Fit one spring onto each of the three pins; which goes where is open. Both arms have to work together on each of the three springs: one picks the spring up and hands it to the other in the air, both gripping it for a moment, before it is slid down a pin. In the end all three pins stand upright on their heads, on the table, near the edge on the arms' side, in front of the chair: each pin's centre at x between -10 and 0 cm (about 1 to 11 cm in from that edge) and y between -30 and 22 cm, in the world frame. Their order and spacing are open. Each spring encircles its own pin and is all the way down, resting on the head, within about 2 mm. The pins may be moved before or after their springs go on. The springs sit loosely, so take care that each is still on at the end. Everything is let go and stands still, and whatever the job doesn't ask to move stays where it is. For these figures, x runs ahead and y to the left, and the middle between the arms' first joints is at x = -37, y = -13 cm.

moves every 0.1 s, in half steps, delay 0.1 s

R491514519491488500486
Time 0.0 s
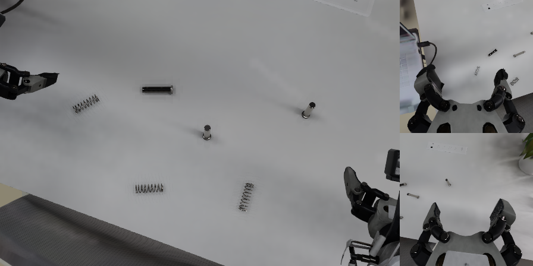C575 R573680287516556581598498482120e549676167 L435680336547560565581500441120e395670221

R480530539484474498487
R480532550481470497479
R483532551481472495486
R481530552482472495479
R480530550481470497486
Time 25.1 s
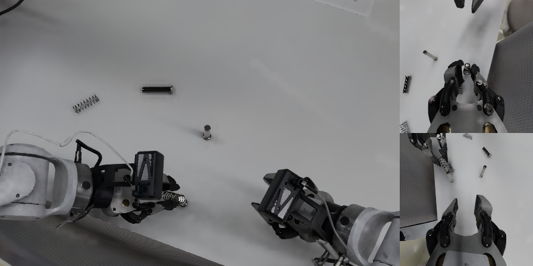C575 R526702281429557541549499587039e590651180 L493708281579561501499503400016e373643254

L517490499502502534490
L517494499502502534490
L517498499502502536490
L515500500504502529490e553524523
L513504501503502523490e548522514
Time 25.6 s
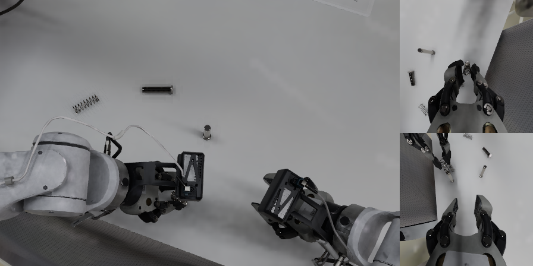C575 R526702281429557541549499587039e590651180 L495708280555583501496503400016e383646261

L510510502501500522490
L510506502501500517490
L507502501501500506490
hold
hold
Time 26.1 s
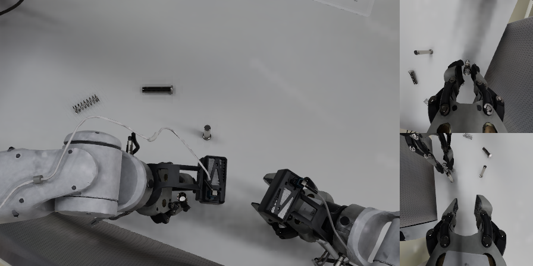C575 R526702281429557541549499587039e590651180 L496710280545589501496504400016e390649264

hold
L501514502
L500528500
L497528499
L498522496
L499518498
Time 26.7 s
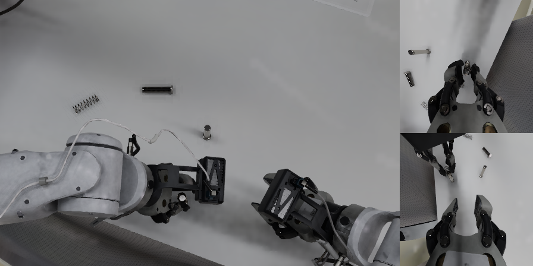C575 R526702281429557541549499587039e590651180 L496714281545589502496504400016e391650263

L499518498
L499518498
L501516497
L501512497
L501510497
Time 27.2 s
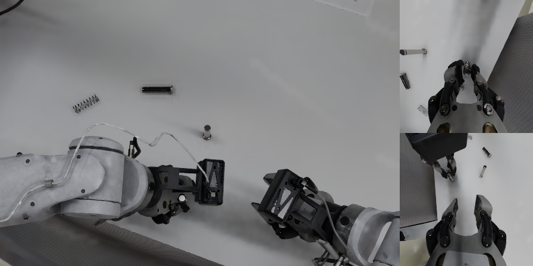C575 R526702281429557541549499587039e590651180 L496718281545589502496504400016e391651262

L499510498
L499506498
hold
L502500499500500500523
L502500499500500500523
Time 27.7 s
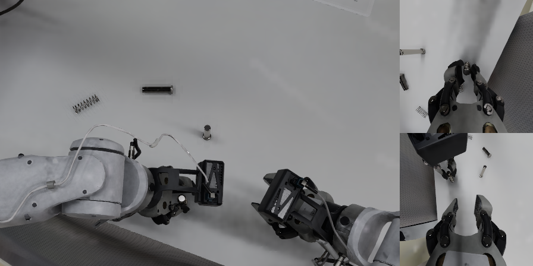C575 R526702281429557541549499587039e590651180 L496720281545589501496504400019e391651262

L500500500500500500518
L500502500
hold
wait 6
R489502520494500492500 L489472500
R480502539489500485500 L477444501
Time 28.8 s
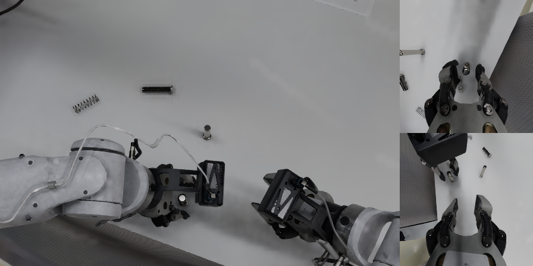C575 R526702282430559540549500587039e589652181 L496719280545589501496503400038e390651262

R473494544493500488500 L477438508
R476496545494500485500 L463456516
R476500545492498482500 L442472523501498502500
R472496547493498483500 L436478528
R475498548491500484500 L437482525499498503500
